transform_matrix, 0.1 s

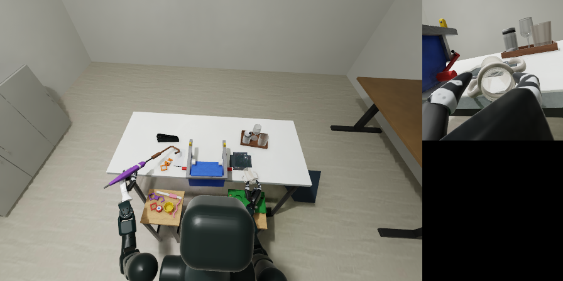R 538 -232 28, 94 29 18, 33 -92 -22, 51, tips 10 62 189, 26 129 188, 7 87 132, -14 98 127, -34 112 121. L 464 470 170, 84 -39 39, 44 90 -5, 29, tips 10 99 184, 1 136 195, 15 94 146, 37 102 140, 57 114 132. Camera -41 1 1134, 62 4 -78, 10 -99 2
right matrix: -0.101 0.327 0.939 0.538 -0.268 -0.918 0.291 -0.232 0.958 -0.223 0.181 0.028; gripper: 0.051; thumb: 0.010 0.062 0.189; index: 0.026 0.129 0.188; middle: 0.007 0.087 0.132; ring: -0.014 0.098 0.127; little: -0.034 0.112 0.121
left matrix: 0.325 0.441 0.837 0.464 -0.213 0.896 -0.389 0.470 -0.921 -0.052 0.385 0.170; gripper: 0.029; thumb: 0.010 0.099 0.184; index: 0.001 0.136 0.195; middle: 0.015 0.094 0.146; ring: 0.037 0.102 0.140; little: 0.057 0.114 0.132

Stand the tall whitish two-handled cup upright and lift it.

right matrix: -0.110 0.325 0.939 0.538 -0.277 -0.918 0.285 -0.230 0.955 -0.229 0.190 0.030; gripper: 0.057
left gripper: 0.010
